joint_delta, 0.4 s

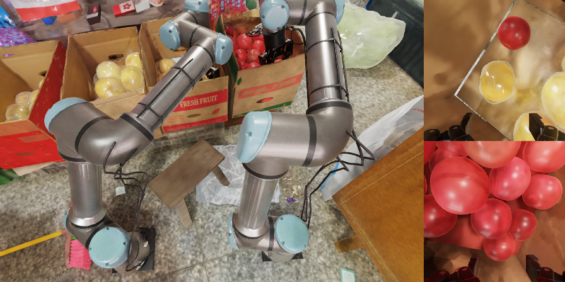R joints 80 -72 61 -71 -107 147, 579 -339 187, -18 -27 -95, 44 -88 17, 64. L joints 51 -61 54 -79 -97 -351, 585 -53 126, -12 -6 -99, 74 66 -13, 75. Camera -107 -39 795, 52 -2 -85, -7 -100 -2

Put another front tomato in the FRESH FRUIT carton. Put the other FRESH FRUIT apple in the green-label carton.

R494487555455495495501 L490504516543518489501
